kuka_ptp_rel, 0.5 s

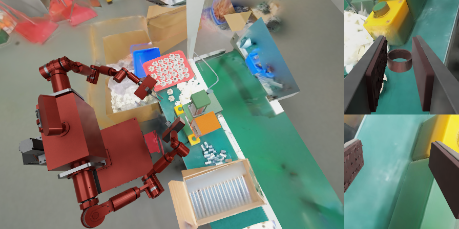R joints 148 -93 -108 -60 44 89 -92, 498 -39 74, 20 59 -79, 84 31 45, 50. L joints -98 -70 131 -118 -29 46 32, 477 138 93, 53 -73 -44, -84 -39 -37, 19. Camera 376 -332 1241, 11 28 -95, 93 -37 0

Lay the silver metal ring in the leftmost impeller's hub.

R: PTP_REL {A1 -2.15, A2 4.56, A3 1.99, A4 -6.72, A5 2.45, A6 4.76, A7 0.02}
R: GRIP(50.0)
L: PTP_REL {A1 4.16, A2 19.93, A3 -11.88, A4 -0.40, A5 -23.28, A6 -8.78, A7 -1.32}
L: GRIP(14.2)
